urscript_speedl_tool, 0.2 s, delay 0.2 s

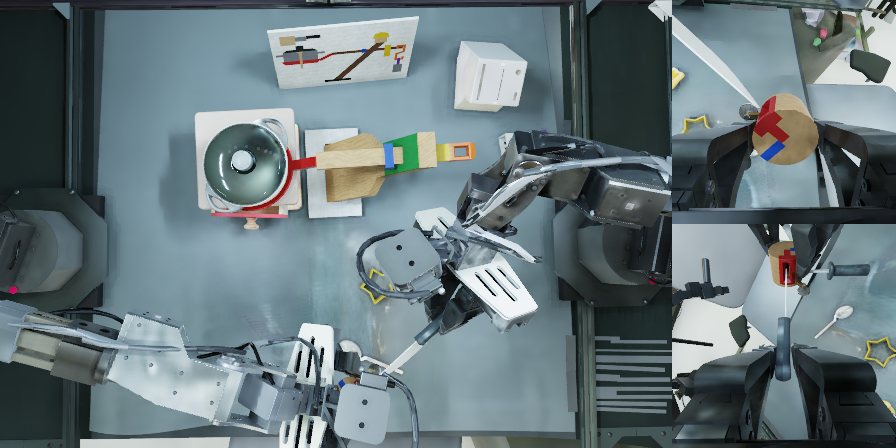R 126 567 -85, -22 65 -72, -44 60 67, 11. L 34 621 -184, 61 74 -27, -15 -22 -96, 44. Camera 848, 1 100 5, 100 -1 0

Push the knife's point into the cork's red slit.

speedl(in_tool([0.015, 0.000, 0.022, 0.00, 0.00, 0.00]), a=5) # right
rq_move(255) # right
speedl(in_tool([0.000, 0.000, 0.000, 0.00, 0.00, 0.00]), a=5) # left
rq_move(255) # left
